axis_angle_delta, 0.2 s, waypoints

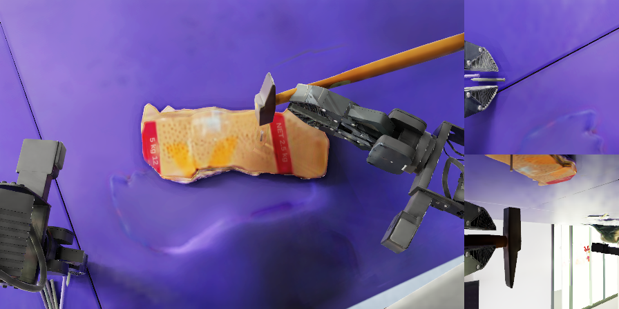R 392 -150 166, 77 64 0, 0 0 100, 21. L 348 223 16, 0 -1 -100, -47 -88 1, 21. Camera 152 52 847, 29 -13 -95, -40 -92 0

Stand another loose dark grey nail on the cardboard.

right position: 0.1 0.0 0.0; rotation: -0.51 -0.04 -0.86 0.2; gripper: 0.0
left position: -0.1 -0.2 -0.4; rotation: -0.02 0.23 -0.97 0.2; gripper: 1.8
